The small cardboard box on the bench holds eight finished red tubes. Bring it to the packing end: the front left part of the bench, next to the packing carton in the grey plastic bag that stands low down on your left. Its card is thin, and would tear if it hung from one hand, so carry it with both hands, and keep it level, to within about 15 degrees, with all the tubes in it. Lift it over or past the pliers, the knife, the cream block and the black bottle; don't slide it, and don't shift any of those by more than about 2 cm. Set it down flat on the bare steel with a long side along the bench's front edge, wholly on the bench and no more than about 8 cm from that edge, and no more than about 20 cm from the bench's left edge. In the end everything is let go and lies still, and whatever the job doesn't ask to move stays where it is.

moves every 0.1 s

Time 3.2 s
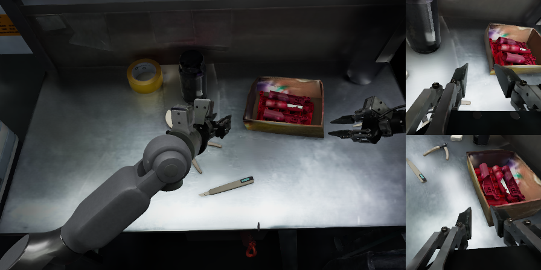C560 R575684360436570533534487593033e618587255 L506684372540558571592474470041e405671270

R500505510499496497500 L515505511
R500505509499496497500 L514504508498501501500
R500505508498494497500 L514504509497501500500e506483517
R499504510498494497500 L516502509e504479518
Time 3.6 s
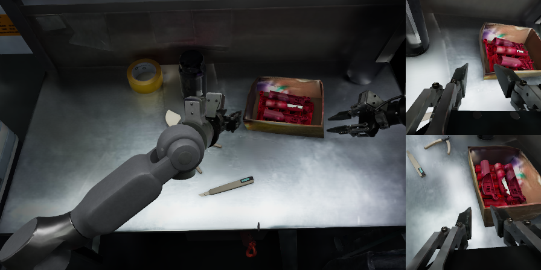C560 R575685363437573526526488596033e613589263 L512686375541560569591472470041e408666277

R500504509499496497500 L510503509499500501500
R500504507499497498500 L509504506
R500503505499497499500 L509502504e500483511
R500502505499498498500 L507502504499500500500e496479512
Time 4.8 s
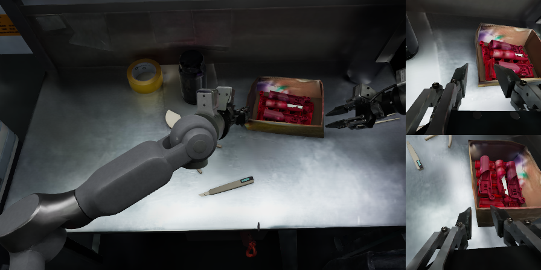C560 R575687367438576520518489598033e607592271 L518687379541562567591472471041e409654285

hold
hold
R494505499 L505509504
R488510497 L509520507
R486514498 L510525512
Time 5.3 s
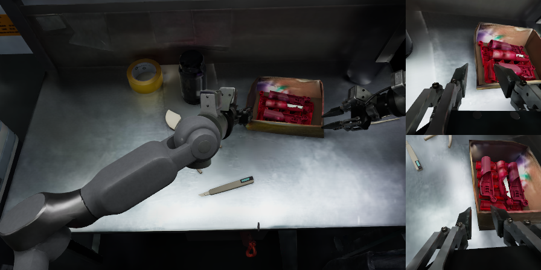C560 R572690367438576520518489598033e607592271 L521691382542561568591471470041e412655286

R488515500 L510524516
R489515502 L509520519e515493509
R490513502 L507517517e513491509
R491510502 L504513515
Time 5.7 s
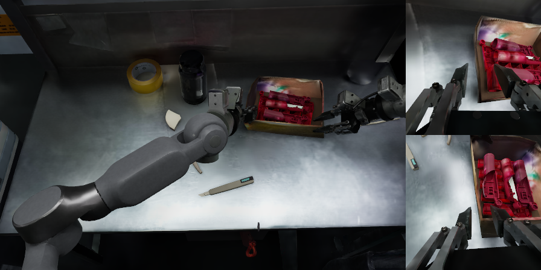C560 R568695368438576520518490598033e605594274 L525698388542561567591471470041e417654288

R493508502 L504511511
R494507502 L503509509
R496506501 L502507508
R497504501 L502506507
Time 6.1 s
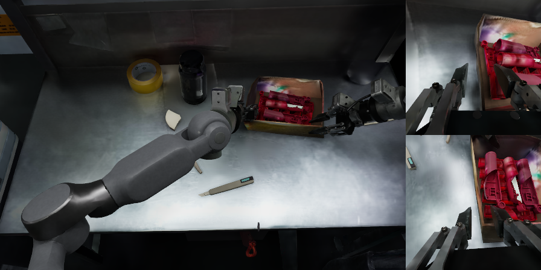C560 R566697368438576519518490598033e604595275 L526702391541561567591471470041e421654289

R497503502 L503505505e505492505
R496504502 L503505505e505492505
R497504502 L502504506
R498502501500500500467 L501503503
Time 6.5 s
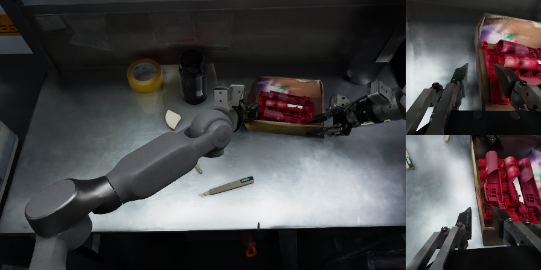C560 R565699368438576519518490598028e604595276 L528703393541562567591471471041e423652291

R499500501500500500467
R500499501500500500478 L500500501500499500460
L500499501500499500460
L500499500500500500469e499494502
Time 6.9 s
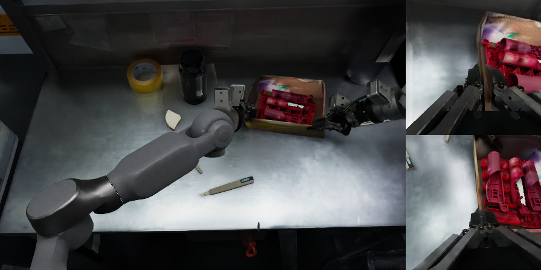C560 R565699368438576519518490598003e604596276 L528703393541562567591471471012e423652291

L498500500500500500488e498494502
L498500501500500501489
L499500500500500500489
hold
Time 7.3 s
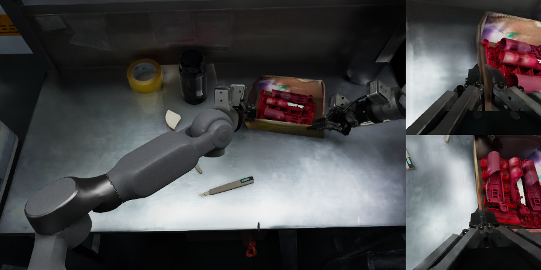C560 R565699369438576519518490598003e604595276 L528703393541562567591471471011e423651291

R501494501 L499495501
R501489500 L499490500
R501480501 L499480501
R501474500 L500474500
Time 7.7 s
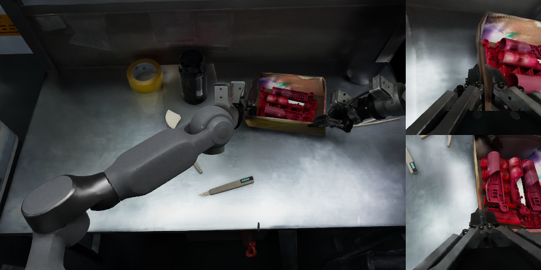C560 R564694368438576519517490598003e604593275 L528698393541562567591471471011e422649292

R501482501 L500482501
R501493501 L500493501
hold
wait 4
R493494494 L492494494
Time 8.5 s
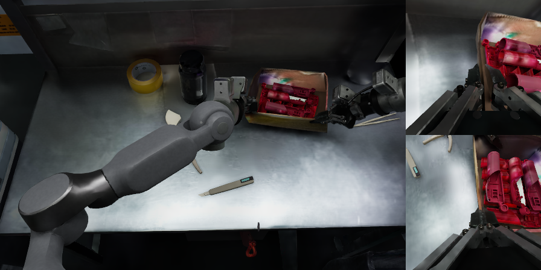C560 R564690368438576519518490598003e604591273 L527695393541562567591471471011e420647292

R485488490 L483488489
R476487487 L475487486500499500490
R473490484501499500498 L471490483
R477494485 L476495484
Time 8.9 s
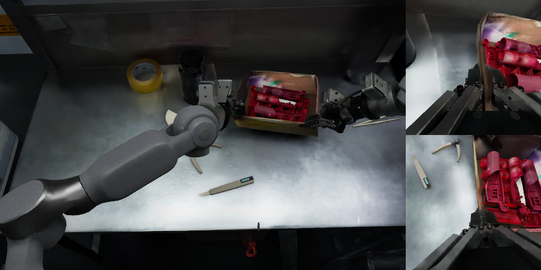C560 R555687363438576519517490598003e606585269 L518691387541562567591471472011e410647289

R477497485 L476498485500499500490
R474498485500499500498 L472499484
R472499485 L470500484500498501490
R473499486500498500498 L471500484
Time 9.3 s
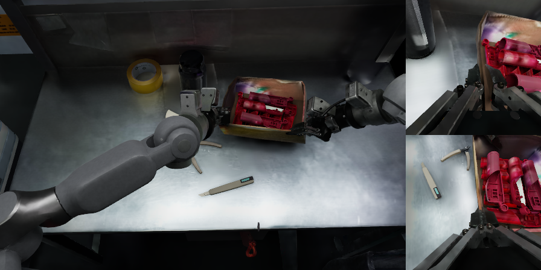C560 R544686357437576518516490598003e606581267 L507690380540562568592471473011e399647283

R473499486 L471501485
R472499487 L470500486500499500490
R472499487501498499498e501497497 L470500486500498500490
R473499488e501499498 L470500486
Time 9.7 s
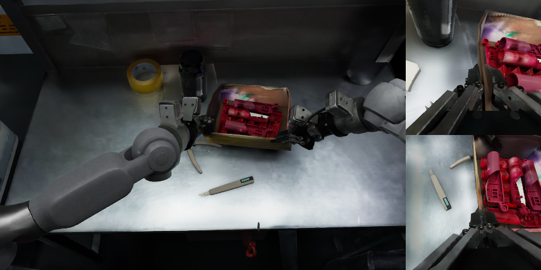C560 R533686351438576517514490598003e605579266 L496691374539562568592471474011e389646276

R472499488 L471500487501498500490
R472499488500499500498 L471500487
R472499489500498500498 L470500487500498500490
R472498489 L470499487
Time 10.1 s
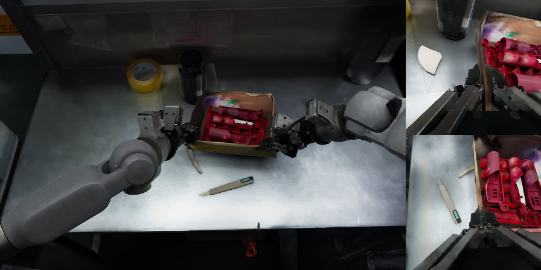C560 R523686346437576516513490599003e604577267 L485691368538562569593471476011e380645268

R472499489500498500498 L470500488500498500490
R472499489 L470500488
R471499489501498500498 L469500488500498501490e481499475
R471499489 L469501488e482499474
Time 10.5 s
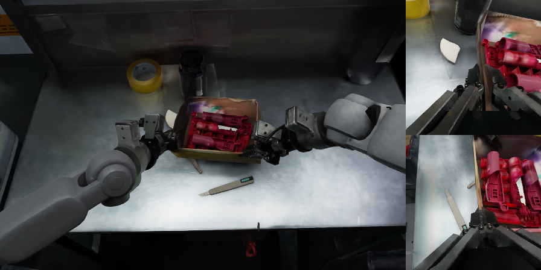C560 R512686341437576515511490599003e601576268 L473690363537562570593471477011e371643258

R471499489500498499498 L469501488500497500490
R471499490 L469501488
R471499490501498500498e494503507 L468501488
R471500490e495504507 L469501488500498501490
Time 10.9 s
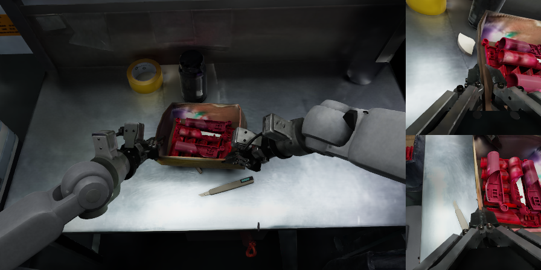C560 R500686336437576513509490599003e598575271 L462690357535562570593471479011e365639248

R471500490500498500498 L468501488
R470499490 L468501489500498501490
R470499491501498500498 L468501489500497500490
R471500490 L469502488
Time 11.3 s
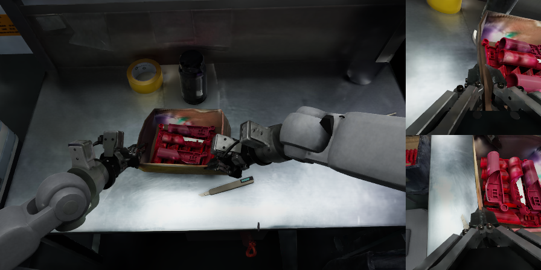C560 R489686332437576512507490599003e593575274 L450690352534561571594470481011e359633237

R471500489500498500498 L468502488
R470500490 L468502489500498501490
R470500491501498500498 L468501489500497501490e492487473
R470500490e488505511 L468502488
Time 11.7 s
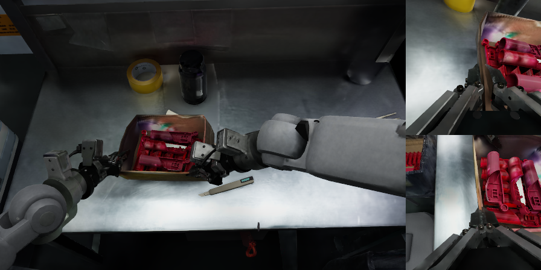C560 R478686328436576511505490599003e587574278 L438690347533561572594470483011e356627226

R470500490500498500498e488505510 L468502488
R470500490 L468502488500498501490
R470499490 L468501489
R470500489501498500498 L468502488
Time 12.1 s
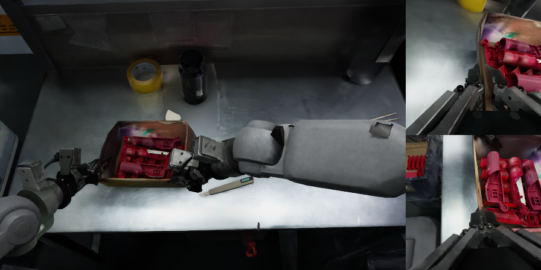C560 R466686323436576510503490599003e581576282 L426690342532561573594471484011e354619215

R470501489 L468503488500498501490
R470501489 L468504488
R471500489500498500498 L468504487499498501490
R470500489 L468503487
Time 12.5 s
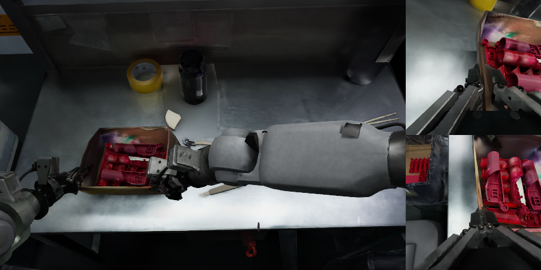C560 R455686319436576509502490599003e574577286 L415690337530561573595471485011e354610207

R470500489e486512511 L468503488
R470501489e487515512 L467504488500498501490
R470504489500499500498 L468507488
R470506489 L467509488
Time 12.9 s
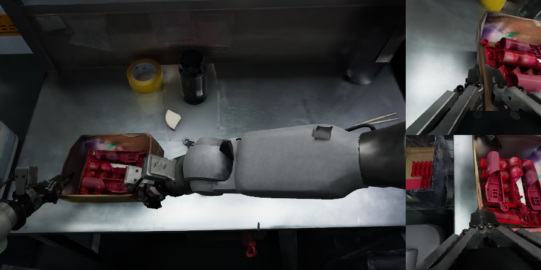C560 R444687314436576508501490600003e568581289 L403691332529561574595471486011e356603201

R474511490 L472514489499498500490e503485497
R480514492501499500498e492525512 L478517492e502489502
R486514494e498528511 L484517494
R491511497 L489514497
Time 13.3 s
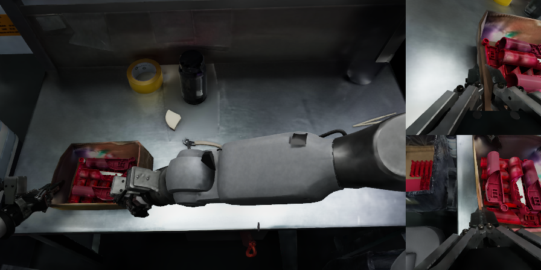C560 R437692311436577508500489599003e563588293 L397696329529561574595471487011e356600200

R495510499 L494513499
R498510500 L496513500
R498509500e505518504 L496512500
R498508500e506520504 L496511500
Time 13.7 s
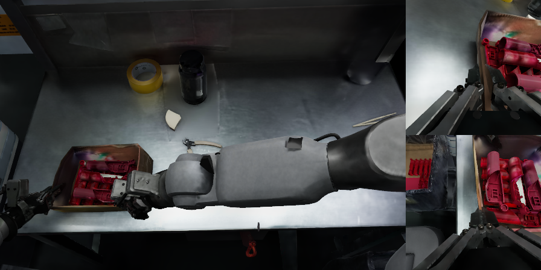C560 R437696311436577508500489599003e563592295 L396700329529561573595471488011e356601202

R498507499 L497510500
R498506500 L497509500
R498505500 L497508500
R498503500e503509501 L497506500
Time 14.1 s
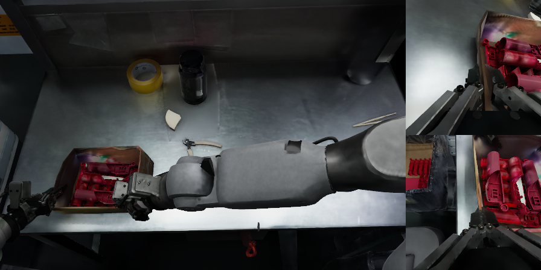C560 R437699311436577508500490599003e564596295 L396702329529561574595471488011e355602203

Re503507501 L497504500
L497503500
L497503500
L497503500
L498502499
L498502499
L498502499
L498502499
L498502499
L498502499
L498502499
L498502499
L498502499
R500500500500499500529 L498502499500500501529
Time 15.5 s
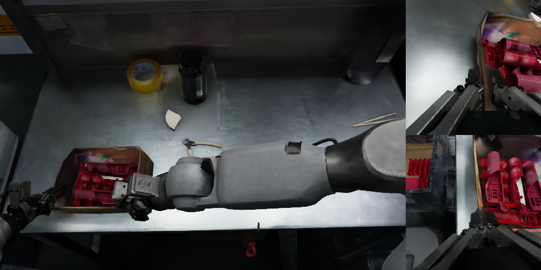C560 R436699311436576508500489599005e565598296 L395703329528561574595471488013e355602203

R500500500500499500529 L498502499500500501529
R501500499499500500523 L500501499500500500524
R501501499499500500507 L504497501500501499509
L504497501
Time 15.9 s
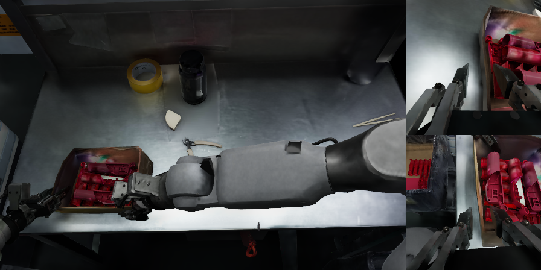C560 R436699311436576508500490599031e565598296 L395704328528563573595471489039e355602203

L503496502
L502497502
L502498501
R503493499 L498490497
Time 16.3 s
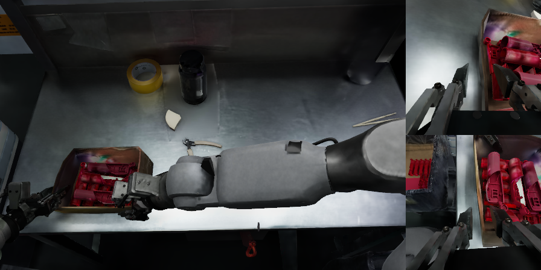C560 R436698311436576508499490599031e565597295 L395703328528562573595471488039e356601202

R506486498 L494481492
R508474497 L488469487
R510467497 L487462484
R510464497501500501514 L486459484501500501514
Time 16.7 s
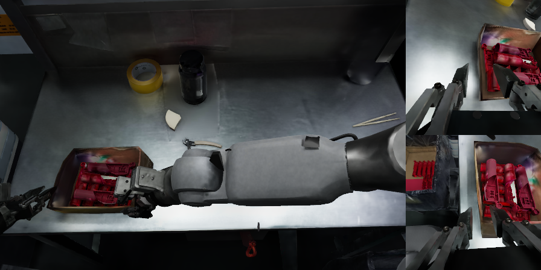C560 R440689310436576508500490599033e570592293 L390690323528562573595471488041e359592195

R510466497501500501514 L487461484501500501514
R506479496500499500510 L493478490500500500510
R501491499 L498493497e504491498
Le501495503
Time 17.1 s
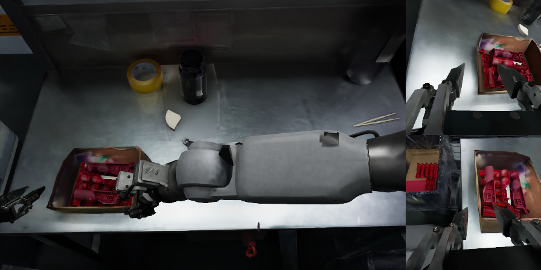C560 R443682310436576507499490599044e574587290 L388683320528562574595471488052e363585189

hold
hold
hold
hold
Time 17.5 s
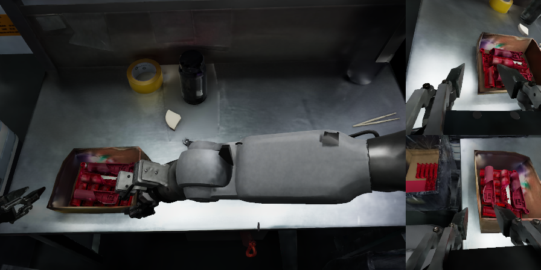C560 R442682310436576507499490599044e574587290 L388683319528562574595471488052e363585189

hold
hold
hold
hold
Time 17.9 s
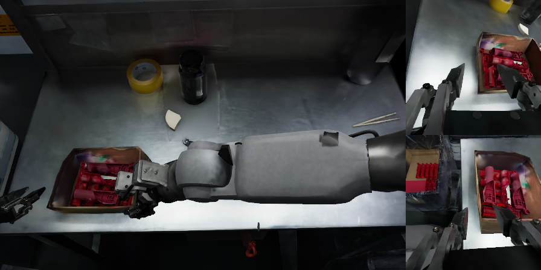C560 R442682310436576507499490599044e573587290 L388683319528562574595471488052e363585189

hold
hold
hold
hold
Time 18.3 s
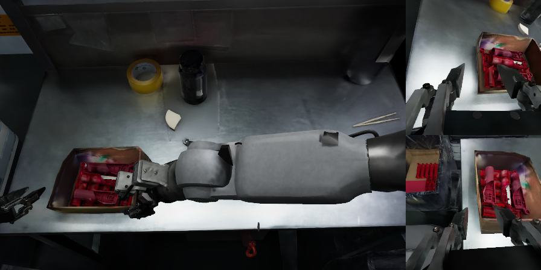C560 R442682310436576507499490599044e573587290 L388683319528562574595471488052e363585189

done
